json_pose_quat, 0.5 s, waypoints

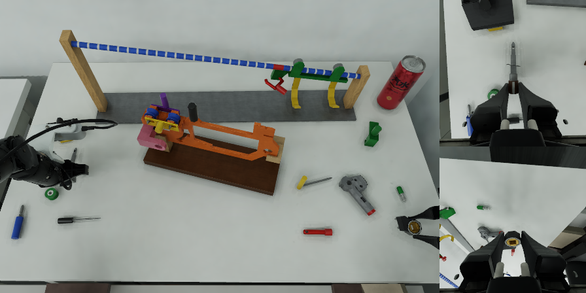R 187 -393 57, 25 37 -90, -95 -7 -29, 30. L 299 351 42, 28 2 -96, 7 -100 0, 18. Camera -4 -7 705, 50 2 -87, 1 -100 -1
{"right": {"position": [0.187, -0.393, 0.057], "rotation": [0.226, -0.730, 0.644, 0.029], "gripper": 0.030}, "left": {"position": [0.299, 0.351, 0.042], "rotation": [0.007, -0.989, -0.034, -0.140], "gripper": 0.018}}

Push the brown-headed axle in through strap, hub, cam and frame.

{"right": {"position": [0.199, -0.383, 0.056], "rotation": [0.148, -0.943, 0.299, 0.011], "gripper": 0.018}, "left": {"position": [0.301, 0.353, 0.052], "rotation": [0.011, -0.988, -0.041, -0.150], "gripper": 0.004}}
